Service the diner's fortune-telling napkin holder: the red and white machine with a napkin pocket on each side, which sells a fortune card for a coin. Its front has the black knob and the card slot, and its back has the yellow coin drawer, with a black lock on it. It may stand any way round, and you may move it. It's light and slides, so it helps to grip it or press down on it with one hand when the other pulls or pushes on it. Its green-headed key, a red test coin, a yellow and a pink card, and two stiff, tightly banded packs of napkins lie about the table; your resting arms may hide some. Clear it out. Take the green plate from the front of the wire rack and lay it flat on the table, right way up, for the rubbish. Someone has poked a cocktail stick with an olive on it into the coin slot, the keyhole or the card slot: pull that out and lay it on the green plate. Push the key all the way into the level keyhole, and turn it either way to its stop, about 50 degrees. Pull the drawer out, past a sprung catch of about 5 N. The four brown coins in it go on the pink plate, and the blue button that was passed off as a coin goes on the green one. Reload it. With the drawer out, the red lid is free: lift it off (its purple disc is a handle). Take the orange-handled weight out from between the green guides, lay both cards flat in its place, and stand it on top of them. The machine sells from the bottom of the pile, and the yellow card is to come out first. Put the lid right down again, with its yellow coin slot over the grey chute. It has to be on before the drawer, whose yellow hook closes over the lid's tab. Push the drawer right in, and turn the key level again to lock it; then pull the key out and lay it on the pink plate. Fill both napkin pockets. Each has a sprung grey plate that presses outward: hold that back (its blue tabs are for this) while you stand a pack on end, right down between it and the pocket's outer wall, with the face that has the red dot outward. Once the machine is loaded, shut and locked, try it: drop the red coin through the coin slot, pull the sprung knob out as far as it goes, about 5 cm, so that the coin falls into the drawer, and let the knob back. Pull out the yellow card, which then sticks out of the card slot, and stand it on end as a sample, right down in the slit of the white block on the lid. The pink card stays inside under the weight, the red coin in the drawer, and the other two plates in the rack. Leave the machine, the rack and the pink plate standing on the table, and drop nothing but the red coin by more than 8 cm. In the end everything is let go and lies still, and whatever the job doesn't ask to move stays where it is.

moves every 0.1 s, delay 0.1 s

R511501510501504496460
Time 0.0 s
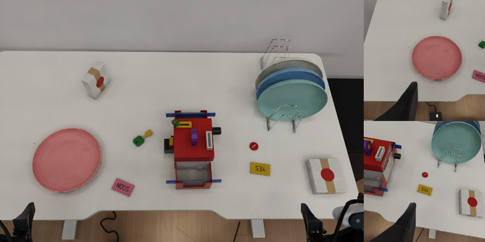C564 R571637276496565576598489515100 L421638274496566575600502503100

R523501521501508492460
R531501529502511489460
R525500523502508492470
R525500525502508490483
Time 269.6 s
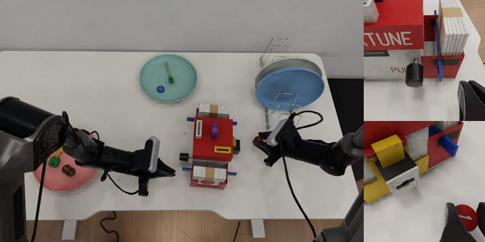C564 R560703335440563549563499578027 L500694306585552494493501400003

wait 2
R499497490501495494500
R498495479502489489500
R497494471503484485500
R497496468503481483500
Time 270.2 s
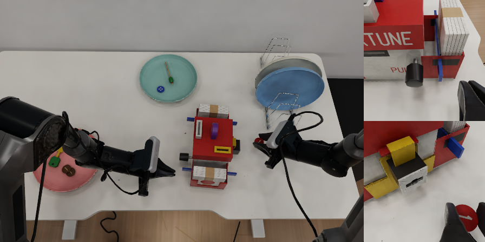C564 R560700330441567546556493583027 L500694306585552494493501400003

R497496467503480483500
R498496467503480482500
R498495467503480482500
R498495467503480482500
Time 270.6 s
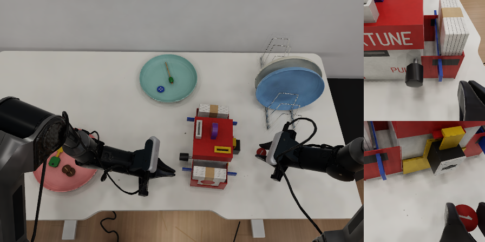C564 R560697321444574538539483591027 L500694306585552494493501400003

R498496471504481482500
R499496473504482483500
R499496479506483482500
R499496484506483482500
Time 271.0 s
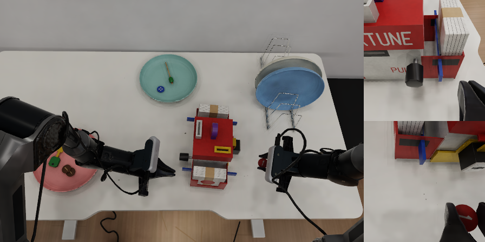C564 R559694311452582531513471595027 L500694306585552494493501400003

R498496490508484482500
R499496495509485483500
R498495501510485482500
R497494506511487483500
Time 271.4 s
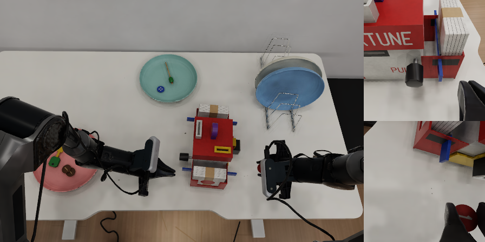C564 R558692308460586531491463592027 L500694306585552494493501400003

R494492507511487483500
R493491507512487483500
R491490504511487483500
R491490501510486483500
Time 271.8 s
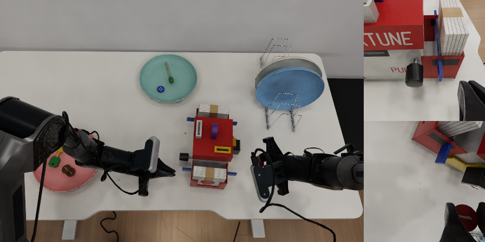C564 R555689310469587538469453583027 L500694306585552494493501400003

R501495496505487481500
R511501492502488480500
R519503490499489478500
R522502490499489477500
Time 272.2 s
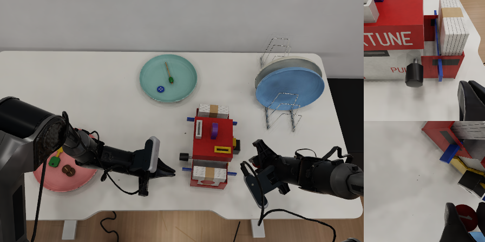C564 R555687308481590540445457572027 L500694306585552494493501400003

R516498488499488479500
R509494487499486480500
R492490482499484485500
R479487480499482489500
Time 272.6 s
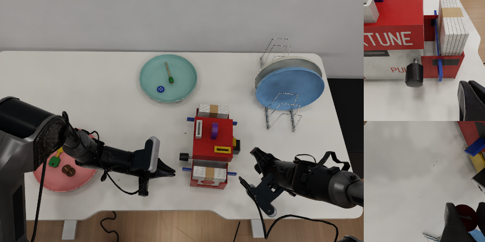C564 R558686305493592539428468562027 L500694306585552494493501400003

R482490488500488494500
R482490501503489492500
R480489511506488489500
R477487519509486486500
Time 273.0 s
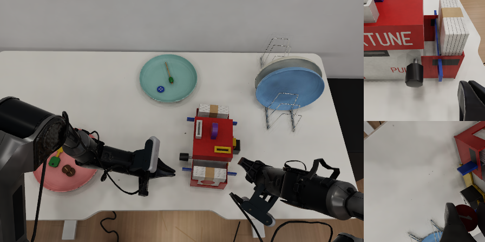C564 R551682301493592539417473548027 L500694306585552494493501400003

R478488522511486484500
R479489524511486484500
R478488525512486484500
R479488524512486484500
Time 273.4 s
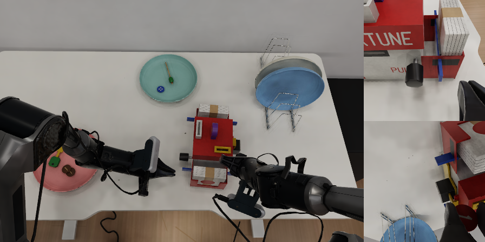C564 R543678308497587549406481529027 L500694306585552494493501400003

R481489521511488485500
R486491518509491487500
R488495516508493489500
R490497514507494491500
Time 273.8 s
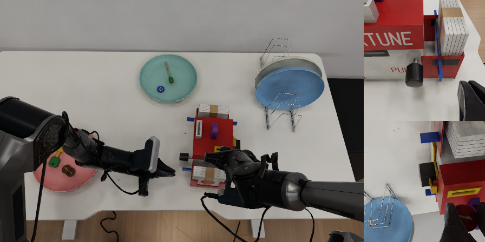C564 R536675314501581559401492513027 L500694306585552494493501400003

R492498512506494492500
R495498509505496494500
R497502507503498495500
R499505506502500496500
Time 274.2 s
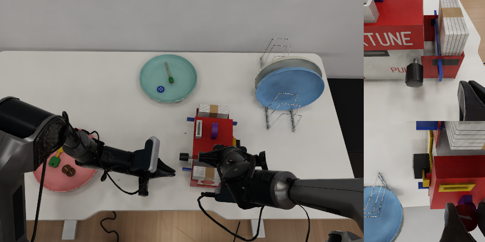C564 R533675316501579562400496507027 L500694306585552494493501400003

R500507505502501497500
R500507505502501497500
R500506505502501498500
R501504503502501498500
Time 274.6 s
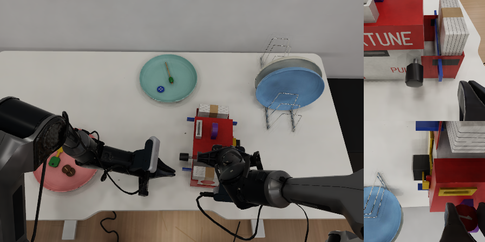C564 R533677317502578562400497507027 L500694306585552494493501400003

R501502503
R502502502
R502502501501500497500
R502502501500500497500
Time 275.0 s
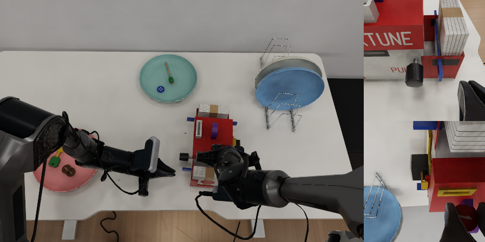C564 R533677318502578563400496507027 L500694306585552494493501400003

R502501501
R502500502
R501499501
hold
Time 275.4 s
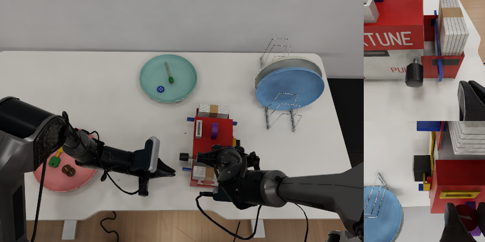C564 R534678318503578563400499507027 L500694306585552494493501400003

hold
hold
hold
hold
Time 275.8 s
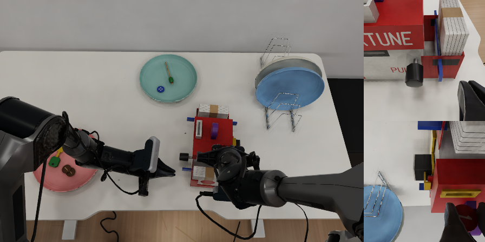C564 R534678318504578563400499507027 L500694306585552494493501400003

hold
R499501502
R498503504501501500500
R499503503
R500501502
R500499502
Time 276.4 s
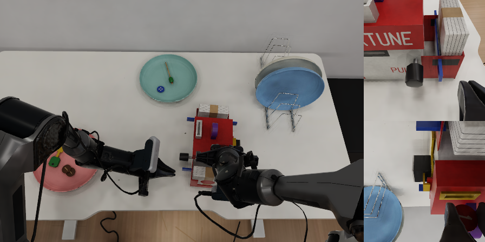C564 R533679318504578563400499508027 L500694306585552494493501400003

hold
hold
hold
R500501502
R500502502
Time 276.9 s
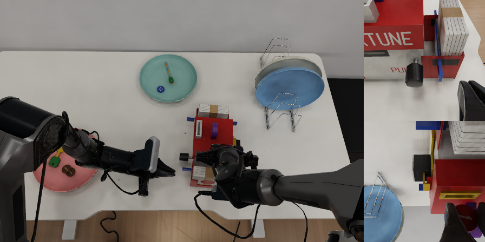C564 R533678319504577563400499508027 L500694306585552494493501400003

R500504502
R500505501
R500506500
R500507500
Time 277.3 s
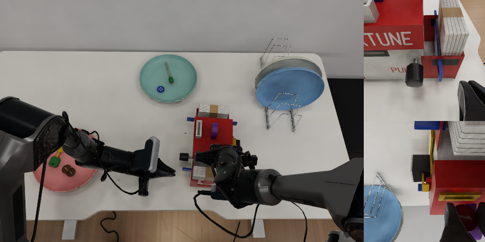C564 R533679319504577564400499508027 L500694306585552494493501400003

R501505499
R501504499
R501503498
R502503498
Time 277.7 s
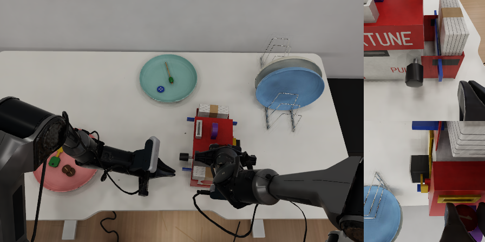C564 R532680319504576564400499508027 L500694306585552494493501400003

R502503498498500500514
R502503498498500500514
R502503498499500500508
R502503498
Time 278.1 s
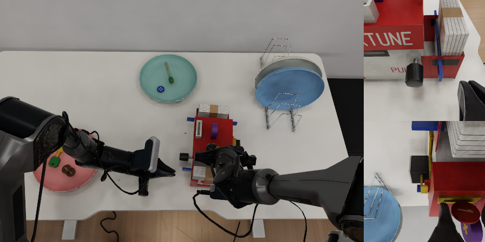C564 R532680319504577564400498508040 L500694306585552494493501400003

R502502498
R501501499
hold
hold
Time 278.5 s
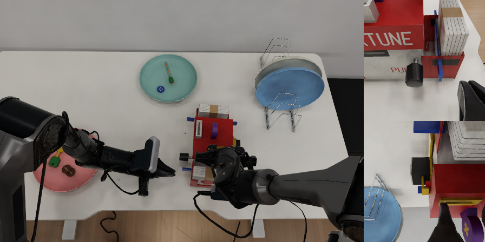C564 R533681319504577564400499508040 L500694306585552494493501400003

hold
hold
hold
hold
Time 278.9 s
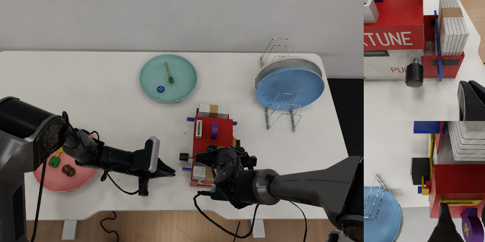C564 R533681319504577564400499508040 L500694306585552494493501400003

hold
hold
R499485494 L499484513500500500538
R498469488 L498468525500501501538
R497463492498500501500 L496481534500501503522
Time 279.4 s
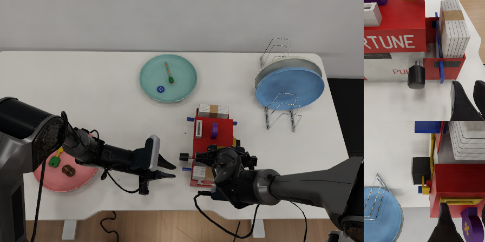C564 R533679318504577563400499508040 L501691308585552494492501400027

R495466499497500501500 L494502534500500506500
R493473504497500501500 L493518529500500507500
R495481504 L494518519499499506500
R495487509497500501500 L495512509499499504500
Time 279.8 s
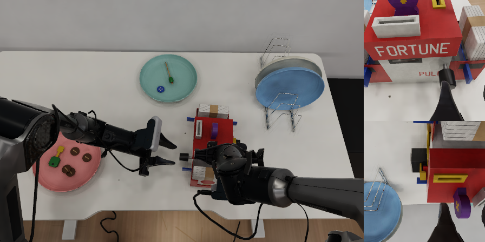C564 R532671317503580560400499507040 L501689318583555493490502401040

R494490514496500501500 L496506504
R492491516495500501500 L496504503
R491494513495499501500 L496503503
R491497510496499501500 L496503503
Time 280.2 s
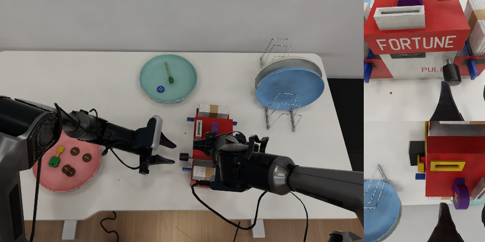C564 R531668321504582557400500508040 L500691319583556492490501400040

R492498509496499502500 L497503503
R492497509497499502500 L498502502
R492497509497499502500 L499501501
R492496509497499502500
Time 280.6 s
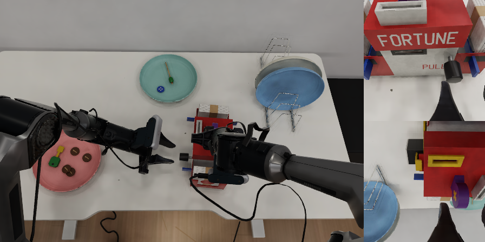C564 R530668323504585553400500507040 L500691319582557493491501400040

R493497507
R494497504
R495497502
R495497502
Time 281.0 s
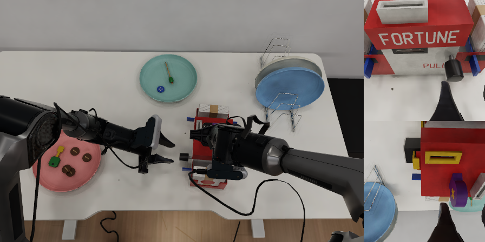C564 R529668325504586551400500507040 L499692320582557493491501400040

R495497502
R495497502
R496497502
R497499501
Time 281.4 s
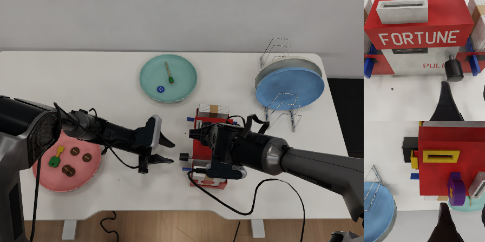C564 R528668325503586551400500507040 L499692320582557493491501400040

hold
hold
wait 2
L512508500
L524515500500501500500
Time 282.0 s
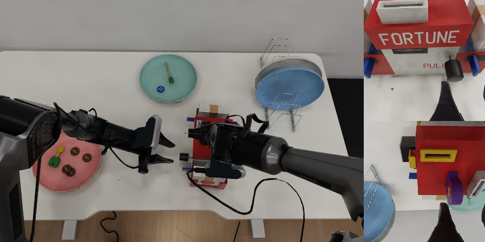C564 R528668325503586551400499507040 L500692320582557493491501400040

L528517499
L525514499
L519509500
L515507501
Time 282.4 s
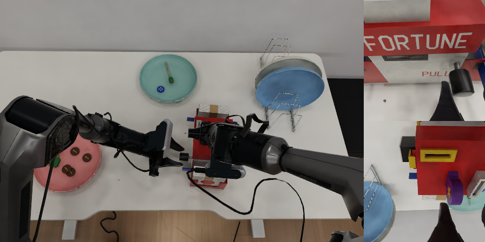C564 R528668325503586551400499507040 L507697319581558492490499400040

L510503501
L507501501
L504499501
L504499500
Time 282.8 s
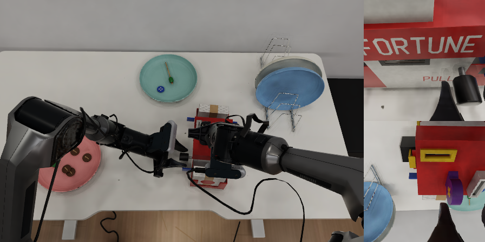C564 R528668325503586551400499507040 L509699319581558492491499400040

L504499500501500499470
L504499500501500499470
L503499500501501500484
L502500499500501500488
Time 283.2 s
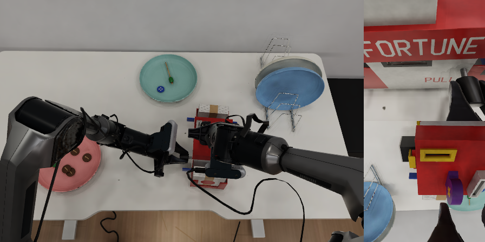C564 R528668325503586551400499507040 L509699319582557493491500400022

L502500499500501500488
L502499499500501500488
R500509507 L502499499
R501520513
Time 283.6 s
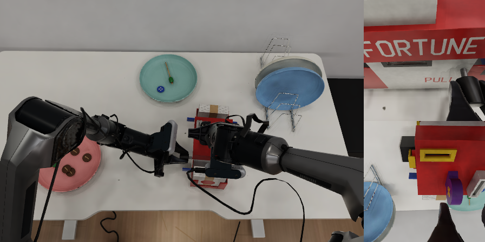C564 R528668325503586551400499507040 L509699319581557493491500400022

R501524517500501500500 L491500501
R502524518 L480500502
R502518515 L471500503
R502512512 L466500503
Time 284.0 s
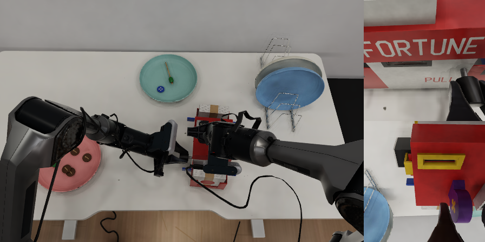C564 R528676330503587550400499507040 L508699320581557492490501401022

R501506508 L470500502
R501502505 L473500502
R503501503 L475500502
R505501502 L475500502
